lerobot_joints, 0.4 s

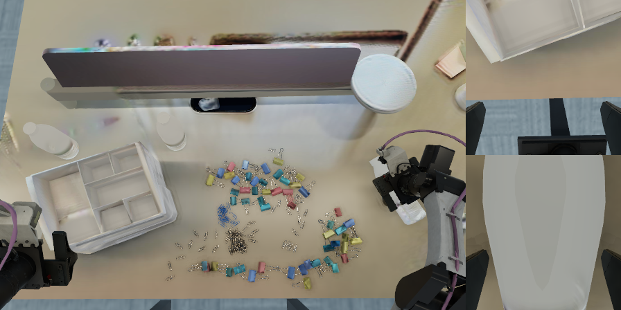R joints -22 135 113 -57 -4 -51, 439 -502 26, 19 0 -98, 48 -87 9, 87. L joints 11 86 111 -86 6 11, 282 354 312, 49 -2 -87, -2 -100 1, 87. Camera 316 -3 1002, 24 -1 -97, 0 -100 1
{"right_j1.pos": -22.0, "right_j2.pos": 135.5, "right_j3.pos": 113.2, "right_j4.pos": -57.5, "right_j5.pos": -4.1, "right_j6.pos": -50.7, "right_grip.pos": 100, "left_j1.pos": 11.3, "left_j2.pos": 86.0, "left_j3.pos": 111.0, "left_j4.pos": -86.4, "left_j5.pos": 6.4, "left_j6.pos": 10.9, "left_grip.pos": 100}

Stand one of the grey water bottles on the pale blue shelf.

{"right_j1.pos": -21.9, "right_j2.pos": 135.1, "right_j3.pos": 112.9, "right_j4.pos": -57.2, "right_j5.pos": -4.0, "right_j6.pos": -50.7, "right_grip.pos": 95, "left_j1.pos": 11.3, "left_j2.pos": 86.0, "left_j3.pos": 111.0, "left_j4.pos": -86.4, "left_j5.pos": 6.4, "left_j6.pos": 10.9, "left_grip.pos": 100}
